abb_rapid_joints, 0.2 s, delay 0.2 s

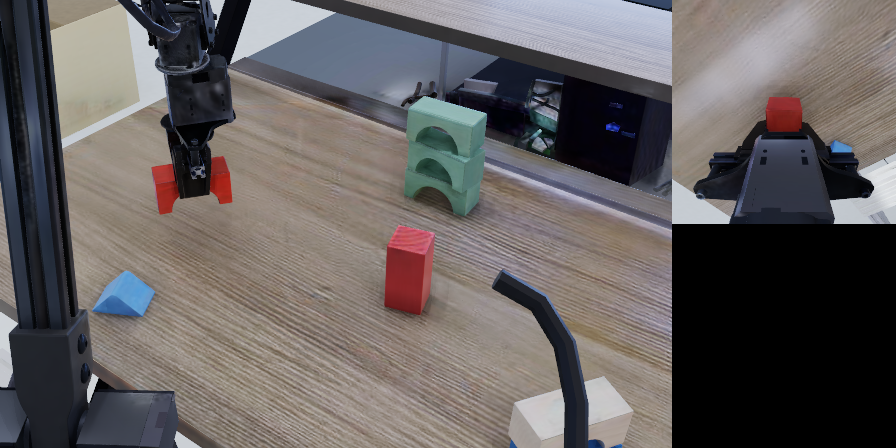R joints 33 19 14 0 59 71, 273 189 57, -1 -2 -100, -61 -79 3, 29. Camera -131 -243 426, 66 47 -59, 58 -82 0
MoveAbsJ [33.2,19.2,14.2,0.2,59.0,71.3], vmax, fine, tool0;
g_MoveTo 29.2;

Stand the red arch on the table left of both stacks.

MoveAbsJ [34.6,22.6,14.6,2.4,53.4,72.0], vmax, fine, tool0;
g_MoveTo 0.0;
